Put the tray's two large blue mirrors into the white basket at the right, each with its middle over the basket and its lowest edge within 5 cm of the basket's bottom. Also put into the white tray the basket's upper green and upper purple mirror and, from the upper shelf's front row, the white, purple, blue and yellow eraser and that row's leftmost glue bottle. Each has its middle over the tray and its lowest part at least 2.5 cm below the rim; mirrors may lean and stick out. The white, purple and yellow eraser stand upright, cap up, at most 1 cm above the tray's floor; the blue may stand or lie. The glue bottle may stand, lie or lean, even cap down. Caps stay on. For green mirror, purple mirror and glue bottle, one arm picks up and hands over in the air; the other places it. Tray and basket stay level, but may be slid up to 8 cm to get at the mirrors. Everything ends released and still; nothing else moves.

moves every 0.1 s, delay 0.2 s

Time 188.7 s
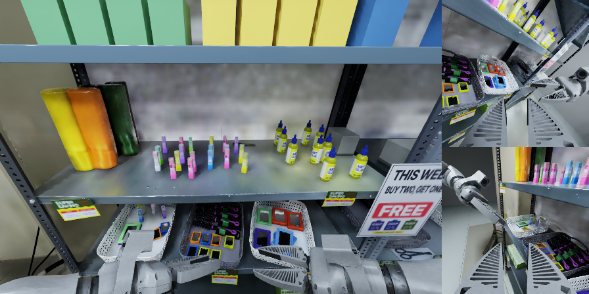C527 R525621320413535534537501593050e599596205 L495621320582536545557443442043e405590205 E500527

L531463528511505499500e489511547
L533459528512506500500e488508554
L534457528512507500500e487503561
L534457526512507501500e487497566
L532459525512506503500e487490567
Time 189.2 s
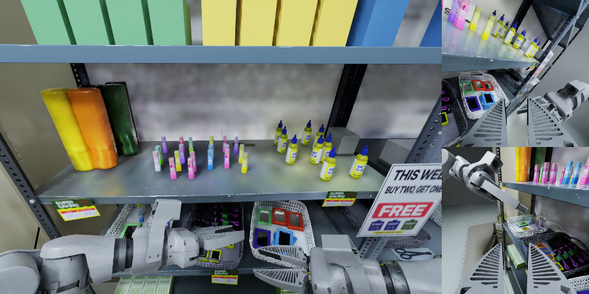C527 R525621320413535534537501593050e599596205 L512604331587527540549451428043e400594226 E500527

L529463524512505505500e487482568
L523467524511504507500e488473566
L517471525510502509500e488466562
L509476528510500510500e489459556
L502479532509498511500e489455548
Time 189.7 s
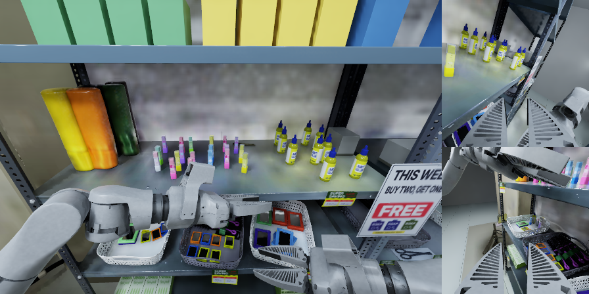C527 R525621320413535534537501593050e599596205 L528588340590528535543466416043e394586257 E500527

L494482535508496511500e491452541
L486483538508494511500e491450532
L480484539507492511500e492451524
L475484539506491510500e493453518
L472482538506490509500e494457512
